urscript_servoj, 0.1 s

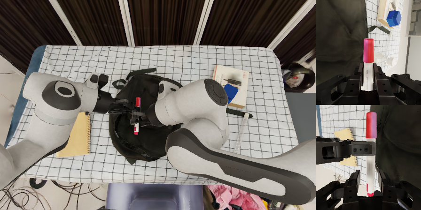R joints 118 -47 -92 -138 -22 152 -11, 450 73 225, -3 62 -79, 5 -79 -62, 31. L joints 9 3 -10 -135 -64 121 -5, 497 95 218, 6 -77 -63, 4 -63 78, 14. Camera 283 -15 835, 36 4 -93, 7 -100 -1
servoj([2.0541, -0.8118, -1.6032, -2.4073, -0.3781, 2.6481, -0.1912]) # right
rq_move(162) # right
servoj([0.1647, 0.0598, -0.1692, -2.3586, -1.1099, 2.1149, -0.0911]) # left
rq_move(213) # left

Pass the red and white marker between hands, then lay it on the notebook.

servoj([1.9532, -0.8220, -1.5262, -2.4108, -0.3740, 2.5770, -0.1961]) # right
rq_move(120) # right
servoj([0.1647, 0.0598, -0.1692, -2.3583, -1.1104, 2.1150, -0.0900]) # left
rq_move(255) # left
